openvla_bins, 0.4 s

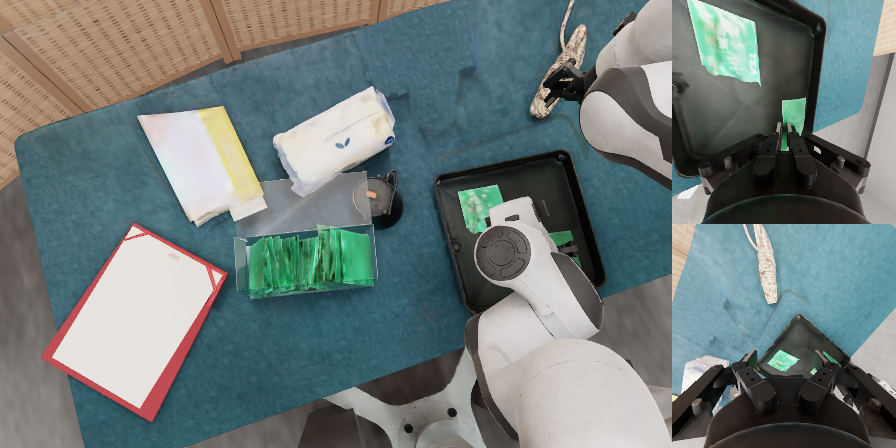R 378 -167 845, -2 21 98, 77 63 -12, 85. L 367 63 938, 50 8 86, 84 -31 -45, 7. Camera 1022, 0 -20 -98

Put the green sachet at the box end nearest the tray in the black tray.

127 127 128 128 128 127 255 128 129 134 129 128 129 90
